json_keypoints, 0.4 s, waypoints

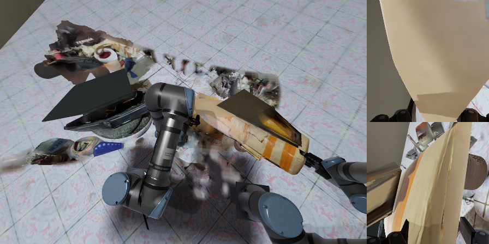R 287 -594 187, 66 68 -31, -7 -35 -93, 69. L 580 58 184, 95 -19 -23, -22 5 -97, 54. Camera 84 5 1017, 37 11 -92, 12 -99 -7
{"right": {"points": [207.6, -676.4, 223.5, 290.4, -579.0, 228.3, 283.8, -609.9, 145.3]}, "left": {"points": [465.5, 80.6, 211.9, 571.7, 59.7, 148.3, 588.3, 56.1, 220.4]}}

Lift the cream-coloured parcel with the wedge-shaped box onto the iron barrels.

{"right": {"points": [204.6, -679.9, 201.7, 286.2, -589.9, 187.3, 282.6, -606.4, 142.8]}, "left": {"points": [466.5, 75.1, 189.9, 576.8, 53.1, 144.0, 585.2, 51.3, 180.1]}}
